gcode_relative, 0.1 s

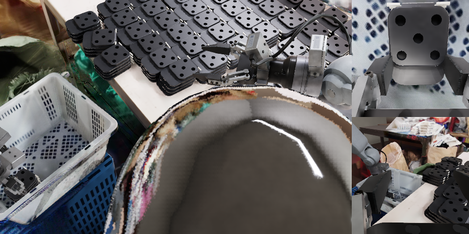R 571 14 167, 21 97 -11, 98 -21 0, 78. L 469 505 -275, 15 -9 -98, -52 -86 0, 56. Camera -43 29 827, 58 3 -81, 6 -100 0

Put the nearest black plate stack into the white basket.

T1 G91 G1 X0.0 Y0.0 Z0.0 A0.0 B0.0 C0.0 S78.1
T2 G91 G1 X-0.1 Y0.2 Z-0.8 A0.0 B0.0 C0.0 S20.7
